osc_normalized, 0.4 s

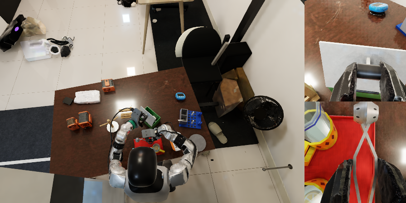R 244 9 70, -11 67 -74, 99 13 -2, 27. L 372 18 152, 64 -65 -41, -71 -71 0, 28. Camera -32 -31 1135, 46 0 -89, -3 -100 -1

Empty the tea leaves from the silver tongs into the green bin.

[0.088, -0.253, 0.070, -0.116, -0.067, -0.084, 0.36, 0.000, 0.000, 0.000, 0.000, 0.000, 0.000, 0.45]
